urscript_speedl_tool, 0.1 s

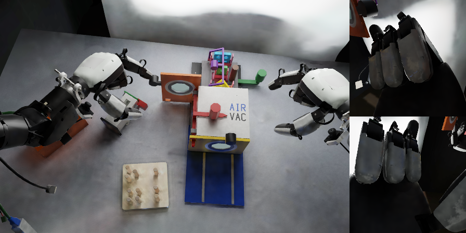R 233 602 293, -92 39 2, 4 14 -99, 80, tips 44 122 70, 46 16 78, 28 75 5, 41 72 -10, 52 72 -28. L -80 613 331, 93 32 -16, 21 -15 96, 77, tips 32 -121 76, 33 -18 80, 22 -73 10, 36 -72 -4, 50 -71 -18. Camera 731, 0 91 41, 100 0 0

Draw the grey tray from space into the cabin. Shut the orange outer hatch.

speedl(in_tool([0.097, -0.187, 0.009, 0.45, -0.08, 0.41]), a=5) # right
rq_move(124) # right
set_thumb([0.006, -0.039, -0.002]) # right
set_index([0.008, 0.043, -0.005]) # right
set_middle([0.000, 0.000, 0.000]) # right
set_ring([0.000, 0.000, 0.000]) # right
set_little([0.000, 0.000, 0.000]) # right
speedl(in_tool([0.010, 0.091, 0.003, -0.13, 0.11, -0.35]), a=5) # left
rq_move(145) # left
set_thumb([0.009, 0.047, -0.005]) # left
set_index([0.010, -0.050, -0.007]) # left
set_middle([0.000, 0.000, 0.000]) # left
set_ring([0.000, 0.000, 0.000]) # left
set_little([0.000, 0.000, 0.000]) # left
